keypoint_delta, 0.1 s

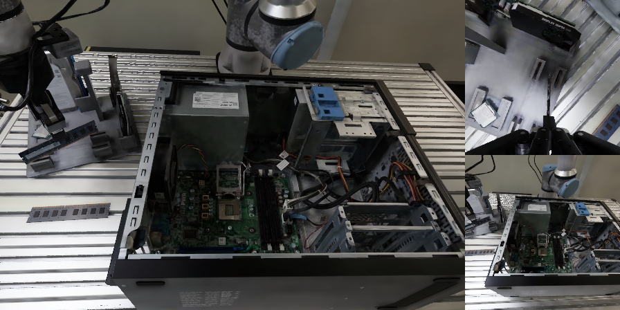R -286 380 356, 0 100 1, 68 1 -73, 1. Camera 469, 5 76 65, 100 -7 0

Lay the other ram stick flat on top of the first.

R513502458494498520487501526
